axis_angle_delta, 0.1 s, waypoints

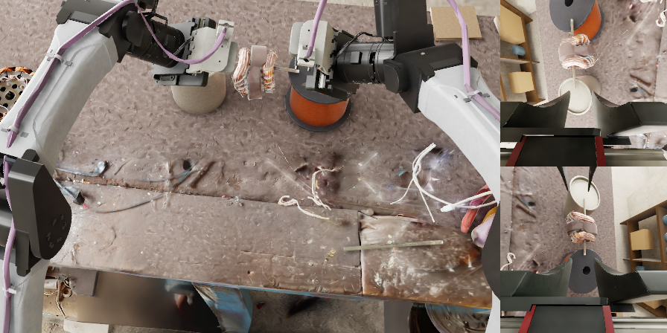R 498 -86 152, 37 77 -53, 89 -12 44, 47. L 515 87 141, 22 -66 -72, -90 15 -42, 46. Camera -4 5 845, 43 0 -90, 0 -100 0

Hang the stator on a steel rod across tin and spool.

right position: -2.3 -2.4 4.0; rotation: -0.74 -0.41 -0.54 2.4; gripper: 4.9
left position: -1.5 3.3 5.9; rotation: 0.06 -0.89 0.46 4.5; gripper: 4.9
